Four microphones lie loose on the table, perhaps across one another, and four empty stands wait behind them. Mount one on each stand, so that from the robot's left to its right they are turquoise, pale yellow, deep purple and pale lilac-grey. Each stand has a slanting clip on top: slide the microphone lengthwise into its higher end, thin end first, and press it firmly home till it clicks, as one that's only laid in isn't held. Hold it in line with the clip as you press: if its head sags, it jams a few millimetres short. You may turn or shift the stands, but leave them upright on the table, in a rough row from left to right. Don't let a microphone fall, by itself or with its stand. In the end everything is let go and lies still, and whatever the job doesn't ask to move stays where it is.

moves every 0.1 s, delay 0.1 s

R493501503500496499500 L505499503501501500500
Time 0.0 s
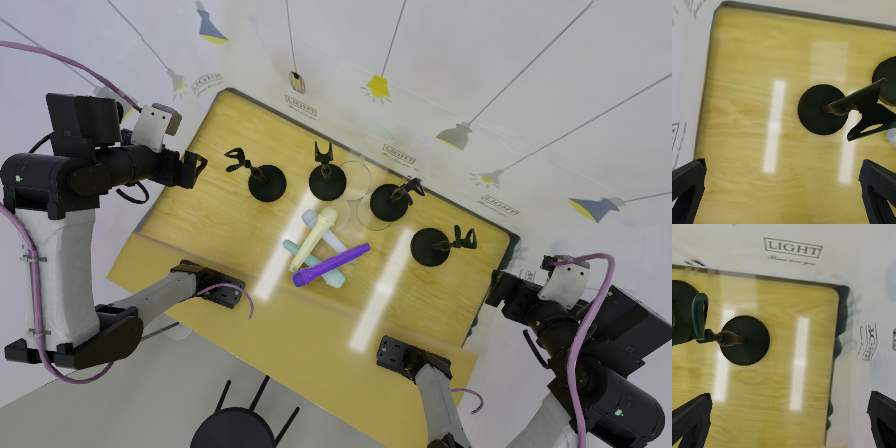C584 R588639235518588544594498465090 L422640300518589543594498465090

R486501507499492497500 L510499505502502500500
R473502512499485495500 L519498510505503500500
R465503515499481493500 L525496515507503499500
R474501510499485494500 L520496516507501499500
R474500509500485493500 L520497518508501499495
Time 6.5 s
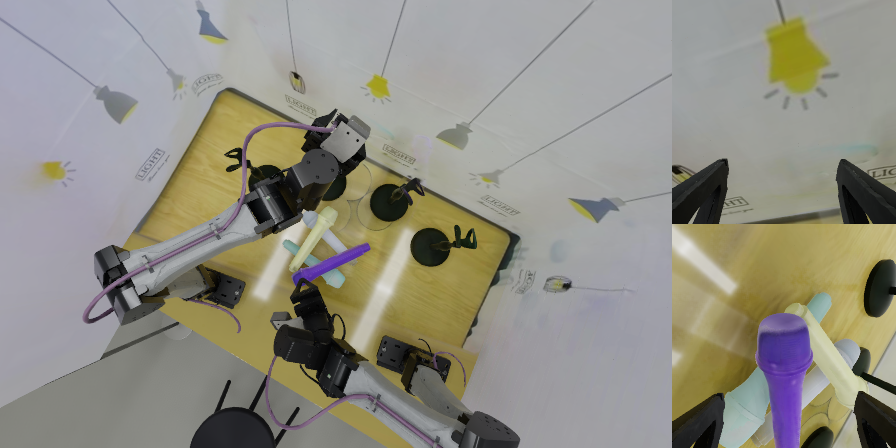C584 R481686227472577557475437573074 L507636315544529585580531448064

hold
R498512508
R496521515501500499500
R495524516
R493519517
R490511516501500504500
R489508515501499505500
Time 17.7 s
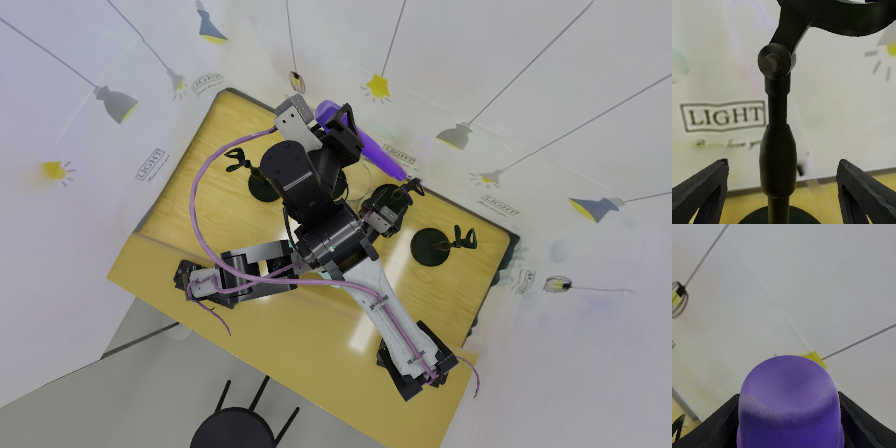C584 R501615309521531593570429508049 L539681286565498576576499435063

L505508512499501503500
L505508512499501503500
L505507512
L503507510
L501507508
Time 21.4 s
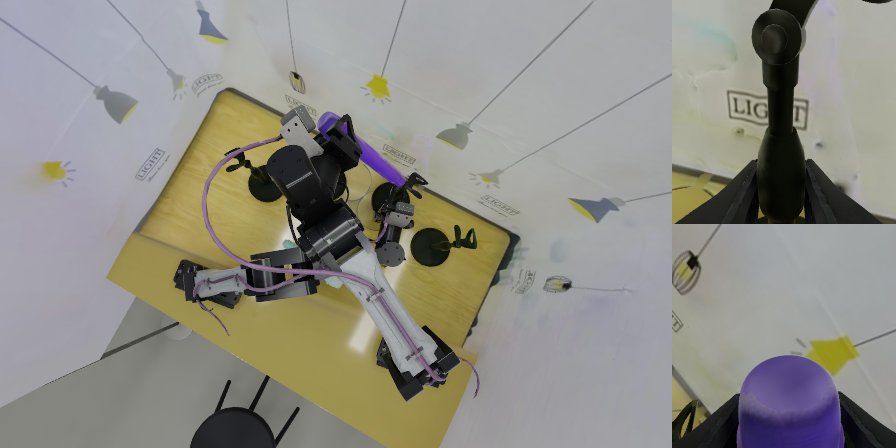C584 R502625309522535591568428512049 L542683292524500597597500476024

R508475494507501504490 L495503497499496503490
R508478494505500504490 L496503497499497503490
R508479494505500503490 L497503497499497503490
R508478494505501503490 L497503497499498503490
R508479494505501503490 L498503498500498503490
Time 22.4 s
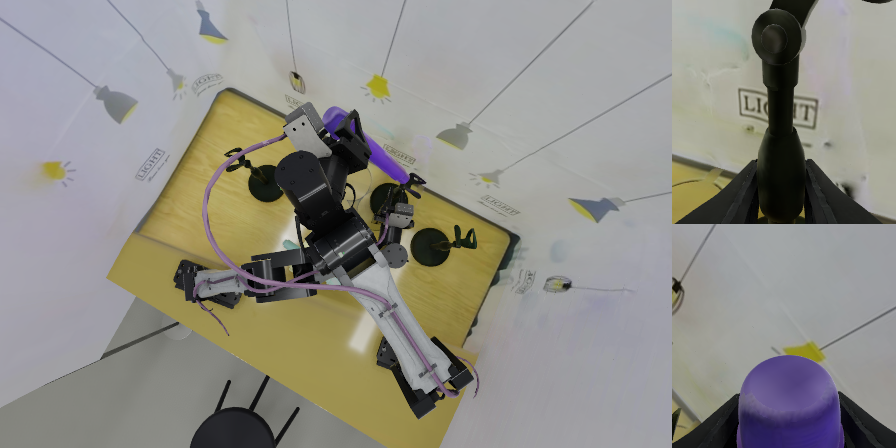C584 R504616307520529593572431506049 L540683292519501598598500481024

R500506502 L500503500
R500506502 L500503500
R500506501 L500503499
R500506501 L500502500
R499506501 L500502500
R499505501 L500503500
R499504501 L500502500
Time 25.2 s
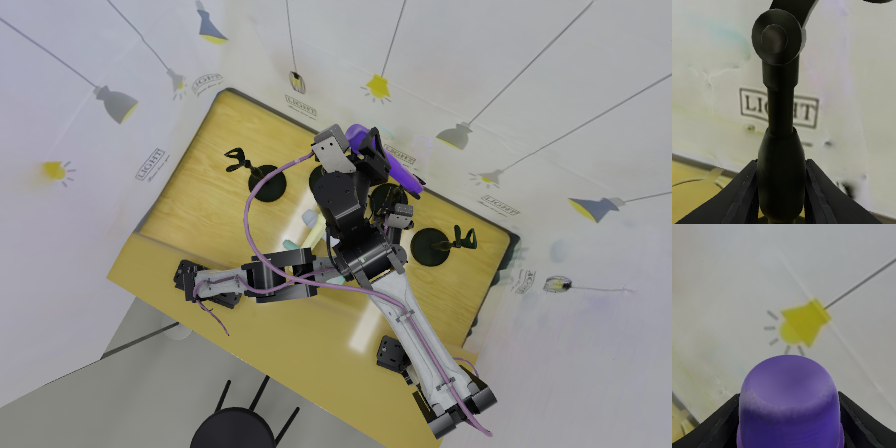C584 R517631305523531592570429506049 L540683291519501598598500481024

R508503491501498502490
R509501489503497504490 L501501500
R513505488503497505490
R516509488503498505490
R517510489503497505490
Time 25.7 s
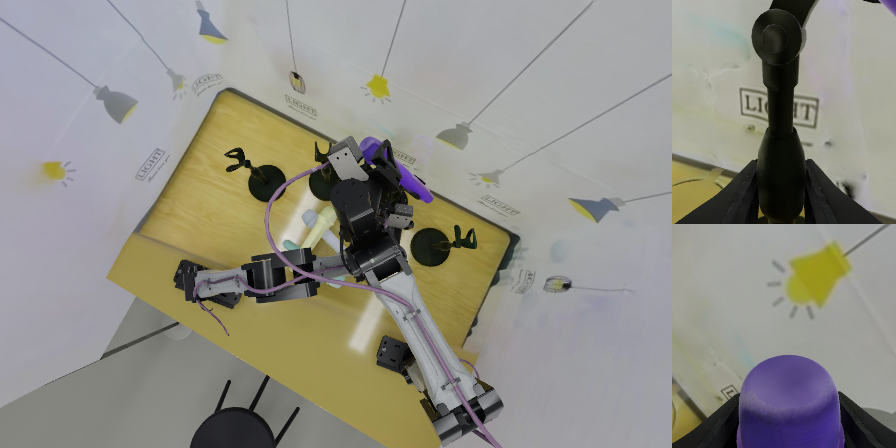C584 R522637302524531592568427507049 L540683291519501598598500481024

R517511489503497505490
R517511489503497505490
R517510490503496505490
R513508491502496504490
R510506493502496503490
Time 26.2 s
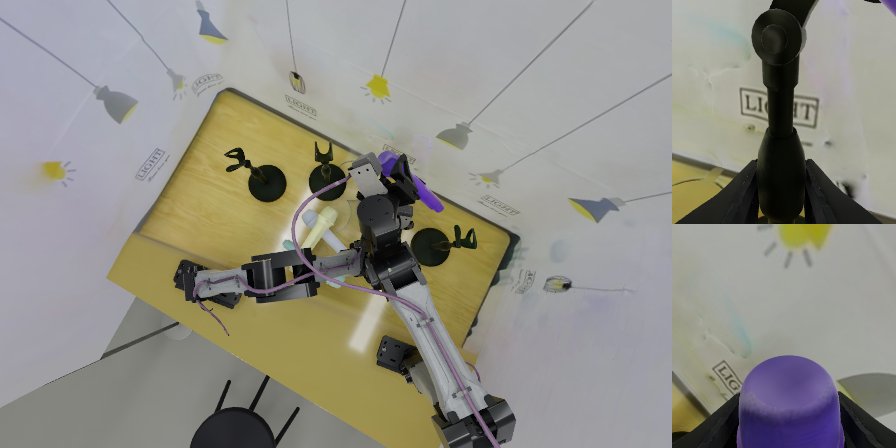C584 R532645297524531592569428506049 L540683291519501598598500481024

R509505494502497503490
R511506494501498502490
R513510494498500500490
R517516493495503498490
R522523492491506496490
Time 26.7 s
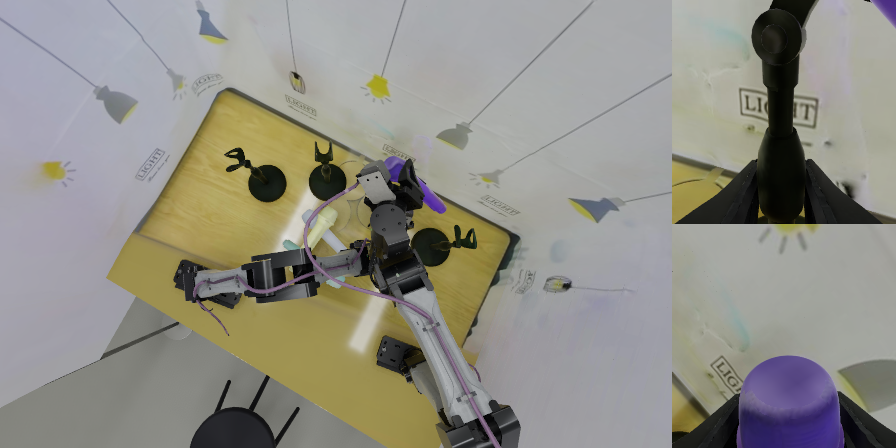C584 R534646296521528594571430505049 L540683291519501598598500481024

R527529490488508494490
R526529490488507494490
R525529490488507494490
R523529490488507495490
R522529490488507495490 L499502500
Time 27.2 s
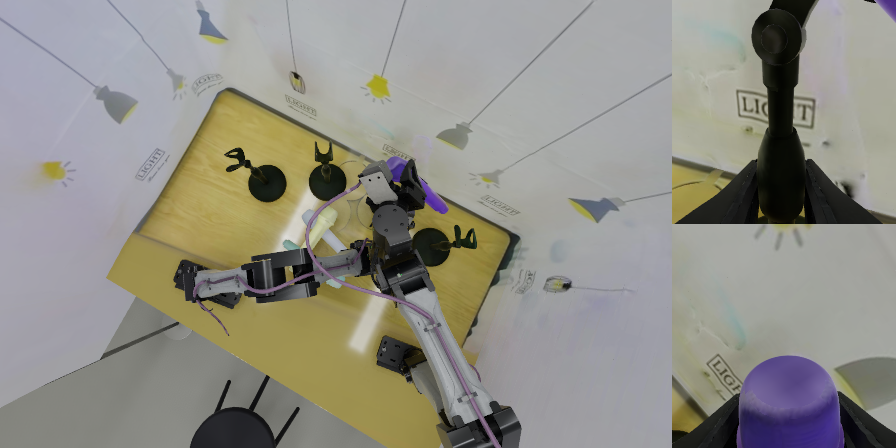C584 R535646296522528593571429504049 L541683291520501598598502480024

R522529490488507495490 L499502500
R522529490488507495490
R521528490489506495490 L498502500
R520528491489506495490 L498502500
R519528491489506495490 L497502500499500497490
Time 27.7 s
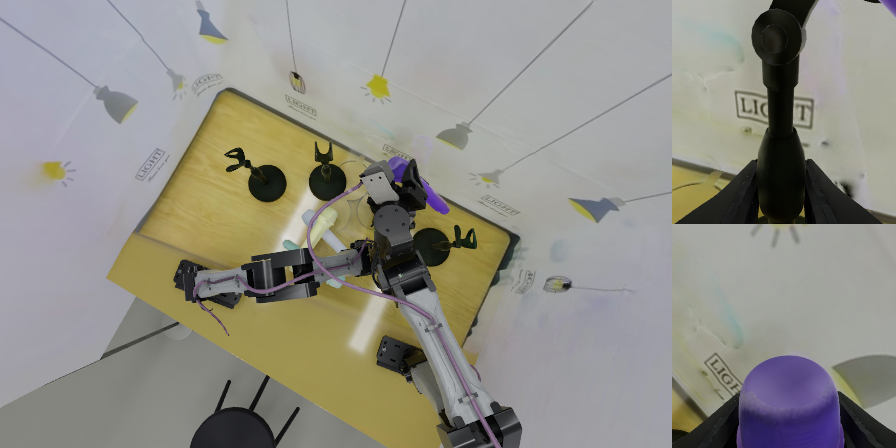C584 R537646296523528593570429504049 L541683291520501598598503480024

R516525492489505496490 L497502500499499497490
R515525492490505496490 L497502500499499497490
R515525492490505496490 L497502500499499497490
R515525492490505496490 L497502500499499497490
R515525492490505496490 L497502500499499497490
R515525492490505496490 L497502500499499497490
R515525492490505496490 L497502500499499497490
R515525492490505496490 L497502500499499497490
R515525492490505496490 L497502500499499497490
R515525492490505496490 L497502500499499497490
R500500500500500500490 L500500500500500500490
hold
R501502499
R501502499
R504504498 L498502501500499500490
R506505497500500500490 L497504502500499501490
R512513495497502499490 L492512505499496504490
R517522493493504497490 L487519507499494507490
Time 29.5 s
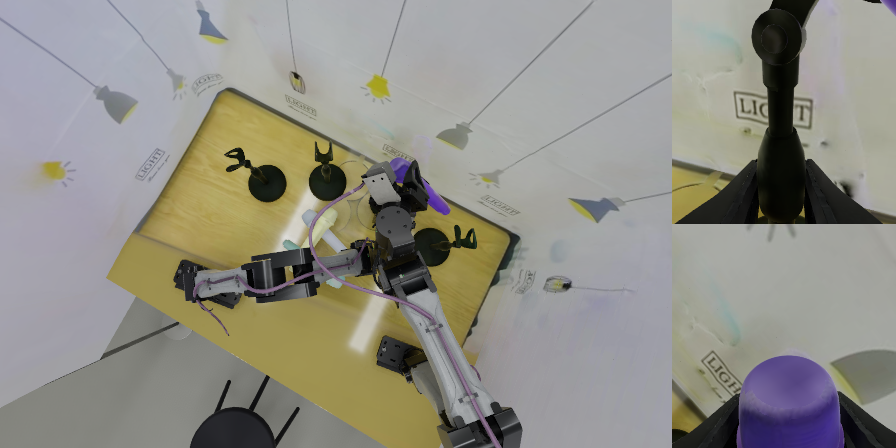C584 R537646296523527594571430502049 L541683291521501598598504479024

R524533490486506494490 L480527510498491510490
R530543486481507492490 L473536513498489513490
R535553483474507492490 L466543515498486516490
R540564478468507491490 L460550518498484518490
R539563479469508490490 L460549518498484518490
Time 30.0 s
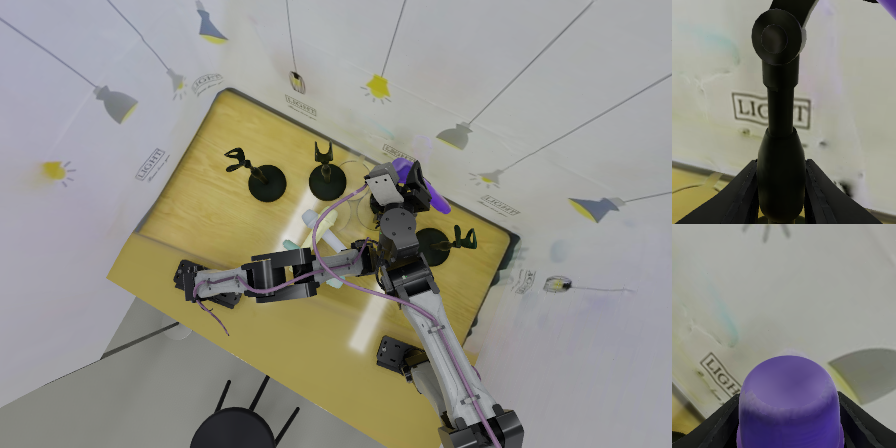C584 R538646295521528594572431504049 L542683291521501598598505479024

R538563479470509489490 L461548517498484517490
R538563479472510489490 L460548517498483517490
R538562479473510488490 L460548517498483516490
R538562479473510488490 L460548517498483516490
R538562479473510488490 L460548517498483516490
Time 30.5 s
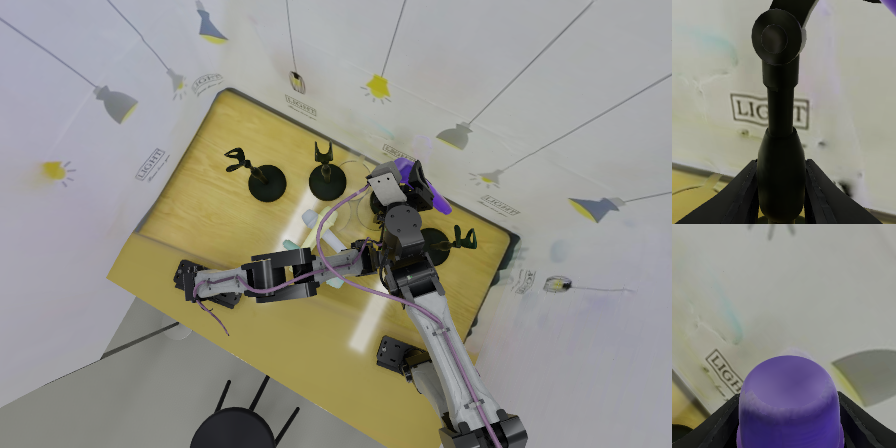C584 R538646295519530594573432507049 L542683291521501598597506478024

R538562479473511488490 L460548517498483516490
R538562479473511488490 L460548517498483516490
R538562479473511488490 L460548517498483516490
R538562479473511488490 L460548517498483516490
R538562479474511488490 L460548517498483516490
R538562479474511488490 L460548517498483516490
R538562479474511488490 L460548517498483516490
R500500500500500500490 L500500500500500500490
hold
R502502500 L498503501
R503504499 L497504501
R501504500 L496504502
R498504500498501498490 L495504502500499499490
R496505500498501497490 L495505502
R494505500498501496490 L494505502500499498490
R492506500498501495490 L492506502499499497490
R491506500498500495490 L492506502499499497490
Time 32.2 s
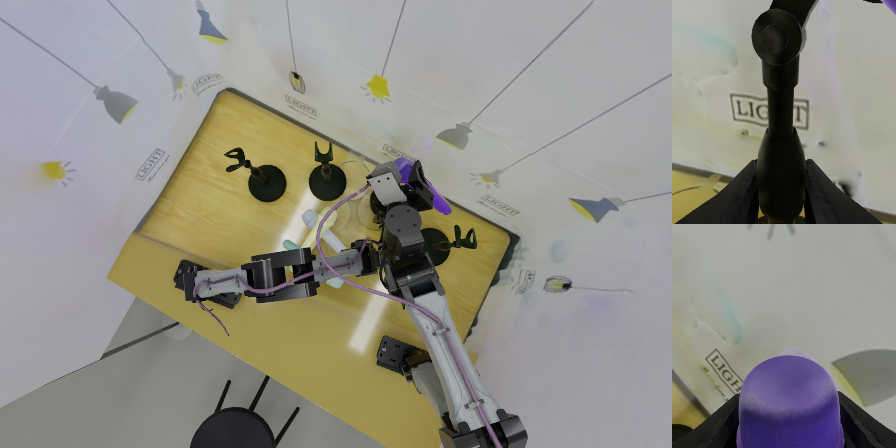C584 R538646295519530593572431507049 L542683291522501598597505478024

R490506501498500495490 L491505502499499496490
R490506501498500494490 L492505502499499496490
R492506501498500495536 L492505502499499497537
R494505500497500496536 L493504502499499498537
R495504500498499497530 L494502502500499497529
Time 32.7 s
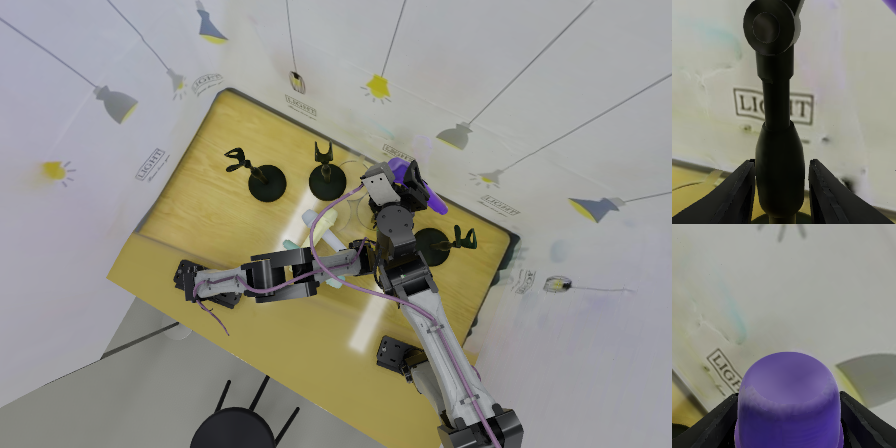C584 R537648295522530593569428507068 L540686291522503598597508478045

R488495501501497500500 L500485503501499488500
R485488503504495502500 L502475503502499484500
R484486504505495503500 L502474503502499484500
R484486504505495503500 L502474503502499484500
R485485499505495503500 L500475495502499485500
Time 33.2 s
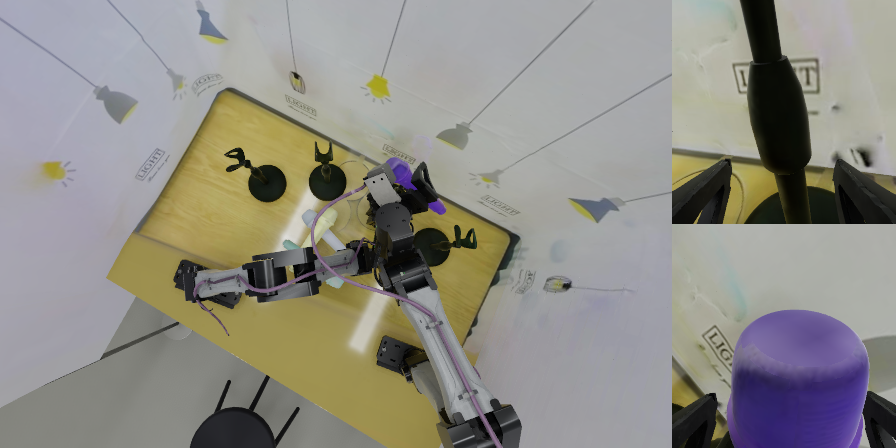C584 R539651295526534590566426508083 L539691291522505598597514478060

R485484495504495503500 L499476488501499487500
R487483485504497503500 L496477473501499490500
R490480477504498502500 L493478461501499492500
R494482478503499502500 L495478464501500493500
R497485475 L494476461501500493500
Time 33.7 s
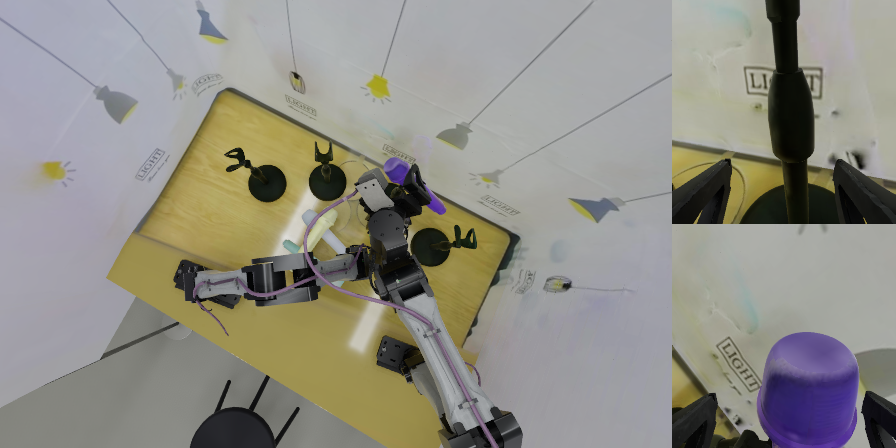C584 R534648292521531593567426510083 L538689285520503598598508480060

R499490474 L491476462501499494500
R499497477 L490479473500499494500
R499492477500501502500 L489480469500500496500
R499488476501502503500 L487481463499501497500
R498487477501502503500 L487483464499501499500
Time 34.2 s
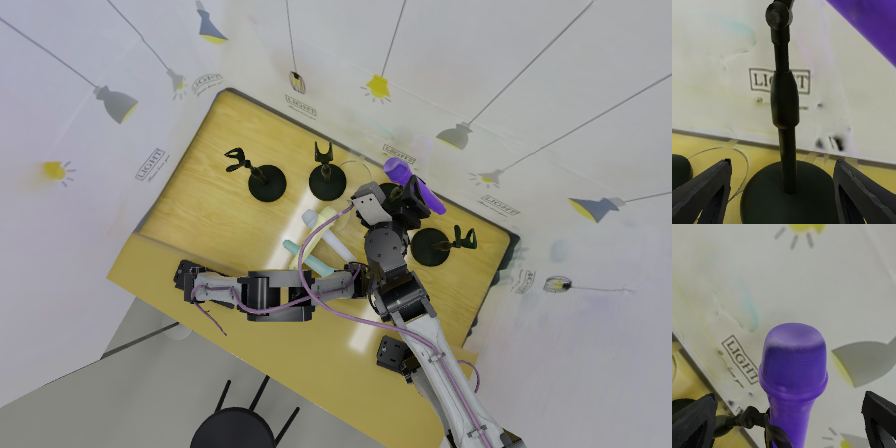C584 R532643285520530593567426509083 L536685273521502598598506479060

R498483482502501505500 L487486470498503501500
R500482489502501506500 L485490479496504504500
R502479495502501508491 L483495491495505507506
R501472499504500509491 L484498498493505509506
R501468501505499510488 L486502502491506510507
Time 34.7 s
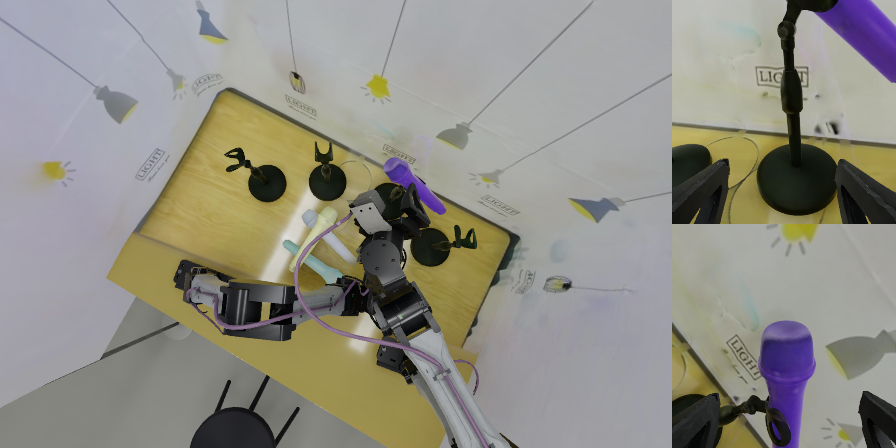C584 R530639281519530593570429509078 L531682264525506597596509474064

R502469502505497510493 L486506505489506511505
R504471503505497511490 L483508509487505513506
R505471503505497511493 L481509510486505514500
R504469503505496512494 L479509509484504514500
R504467503506496512500 L478508507482503514500
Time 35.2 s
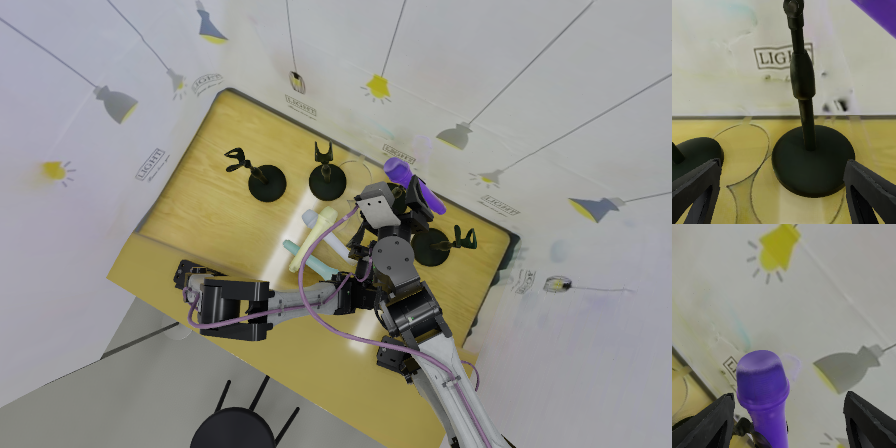C584 R531630284514527595577437507061 L526684268529525593592518467072

R505467504506496512500 L476507506480502515500
R505468504506495512500 L476503505479501515500
R504468504506495512500 L474500503478500514500
R504468504506494512500 L472499501477500515500
R503469504506494512500 L470499498476499516500
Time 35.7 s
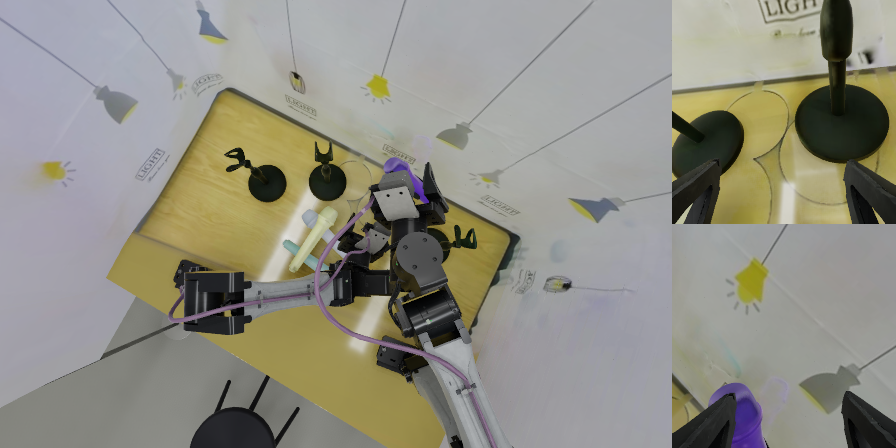C584 R534621287509522597583445505060 L519686271523549584589525461072

R503471504506494512500 L469499497476499516500
R502472505505494512500 L468498495476498516500
R502473505505494512500 L466498493476498516500
R502474506505494511500 L465496492477497516500
R503477506505494511500 L464495491477497517500
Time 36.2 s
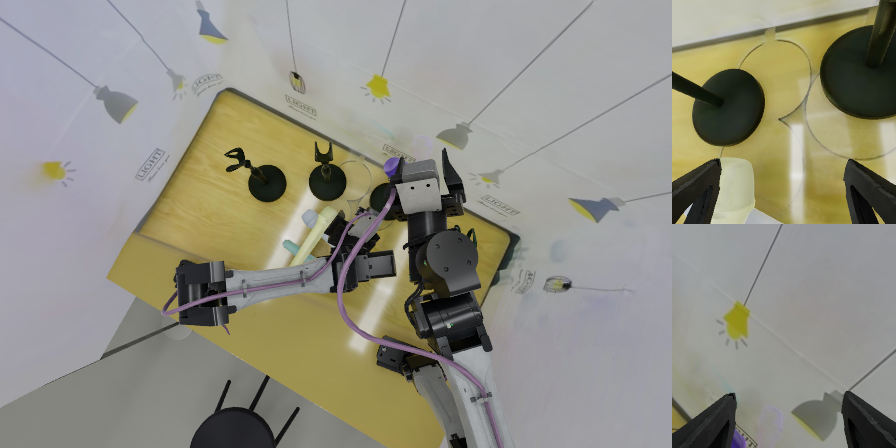C584 R536610289502515599589455505060 L510687272509573567585530456072

R502478505505494511500 L465494490478497516500
R501479504504495510500 L468495490480498515500
R500479503505495509500 L470499489482498514500
R499484502504496507500 L477501490487499511500
R500487502503497506500 L480502491489500510500
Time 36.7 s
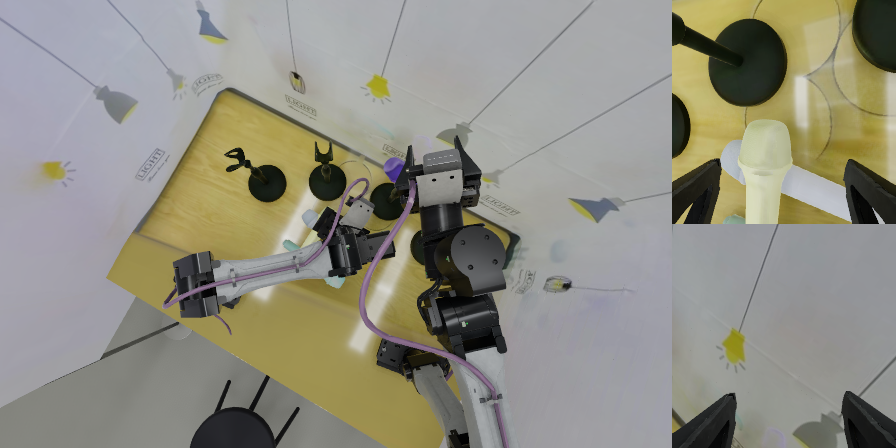C584 R538604291497511599593464507060 L501684272495587549583530454072

R500486502503497505500 L483502492490501510500
R501484502504497505500 L483501493491500510500
R502484501504497505500 L484502495491500510500
R502484501504497506500 L483504494490500511500
R501485501504497505500 L484505495491501510500
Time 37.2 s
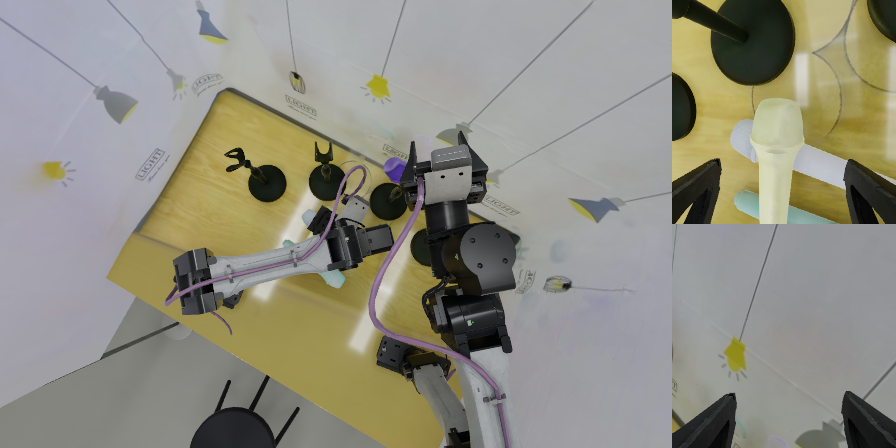C584 R538602292495509599594468508060 L498683270490591539583530452072

R501487501503498504500 L487504495494501509500
R500489500503498503500 L489503495496502507500
R500490500503499503500 L492503496497502506500
R500491500502499503500 L494503497498502505500
R500492500502499502500 L494503497498502505500
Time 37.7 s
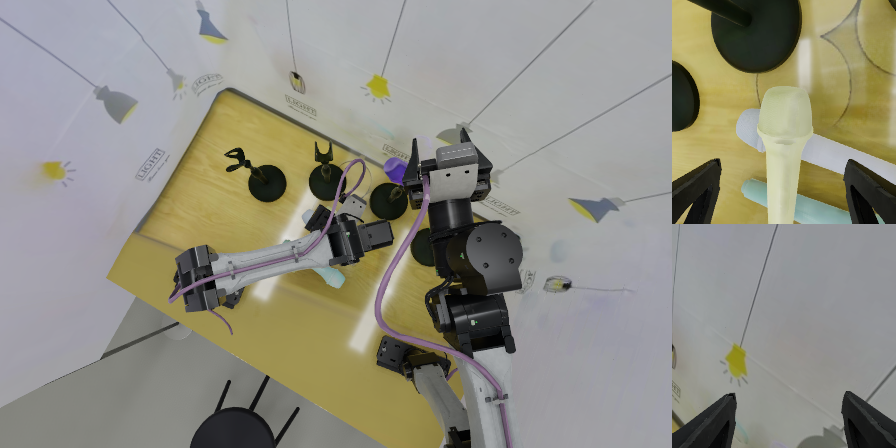C584 R538600292493508599595470509060 L496683270486593535582531451072

R501492500 L494503498498502505500
R501495500 L495503498498501504500
R500497500 L497502499499501503500
L498500499
hold
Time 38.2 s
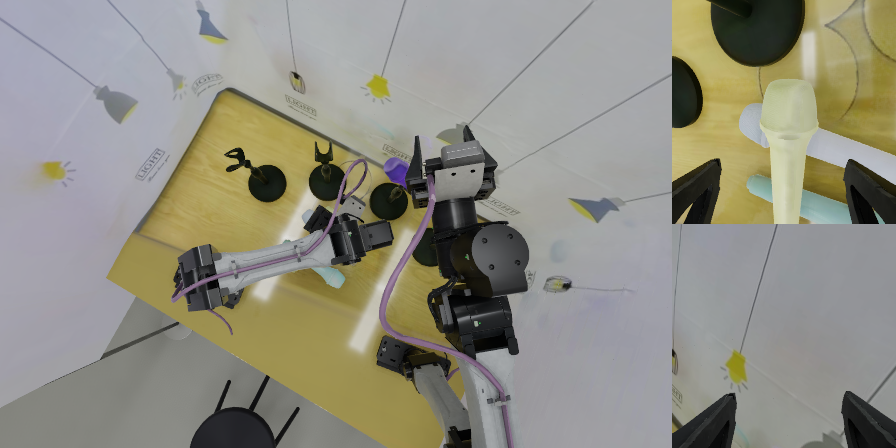C584 R539598292492506600595471509060 L494684269482593533580533450072

hold
hold
hold
L500514504
L499525507501501498500
L498530509
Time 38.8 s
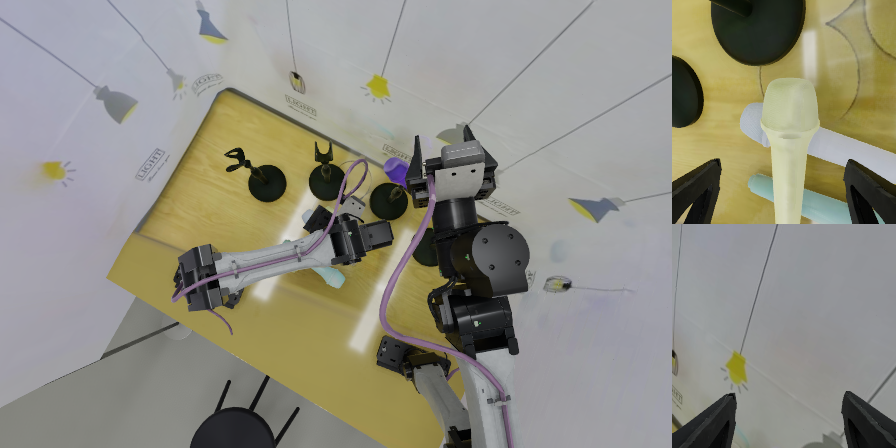C584 R539598292492506600595471509060 L494685269482593533579534449072

L498529510
L503522511502501496500
L503520510502501496500
L501519509
L501516508
